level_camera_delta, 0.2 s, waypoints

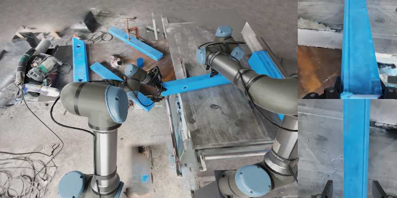R 388 842 772, 2 100 1, -22 -1 98, 61. L 90 915 713, 68 72 17, 24 1 -97, 50. Camera 995, -1 83 56, 100 1 0

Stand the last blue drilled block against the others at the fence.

R479501506499499502499 L500500500500500500460
